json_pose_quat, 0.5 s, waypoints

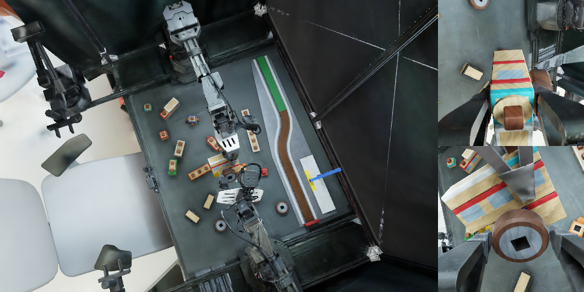R -26 -110 279, 2 77 -64, 89 -31 -34, 51. L -3 -59 279, 2 -64 -77, -1 -77 64, 31. Camera -107 -197 1349, 8 18 -98, 93 -37 1
{"right": {"position": [-0.026, -0.110, 0.279], "rotation": [0.358, -0.775, -0.468, -0.229], "gripper": 0.051}, "left": {"position": [-0.003, -0.059, 0.279], "rotation": [0.341, 0.940, -0.003, 0.009], "gripper": 0.031}}

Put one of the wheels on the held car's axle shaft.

{"right": {"position": [-0.025, -0.106, 0.272], "rotation": [0.355, -0.775, -0.470, -0.229], "gripper": 0.010}, "left": {"position": [-0.004, -0.064, 0.288], "rotation": [0.357, 0.934, 0.006, 0.004], "gripper": 0.000}}
